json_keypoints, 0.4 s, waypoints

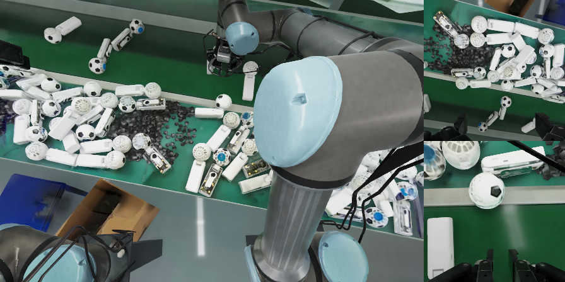R 638 -95 95, -1 0 -100, 25 97 0, 23. L 373 361 434, 48 0 -88, -1 100 -1, 88. Camera 69 -2 760, 39 -5 -92, -5 -100 3
{"right": {"points": [639.2, -95.3, 214.6, 633.0, -115.8, 94.6, 643.8, -74.3, 94.6]}, "left": {"points": [315.9, 361.2, 539.5, 373.1, 414.4, 433.7, 373.6, 306.9, 434.6]}}

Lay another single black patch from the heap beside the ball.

{"right": {"points": [509.0, 47.5, 220.3, 502.2, 27.1, 100.2, 515.4, 68.3, 100.3]}}
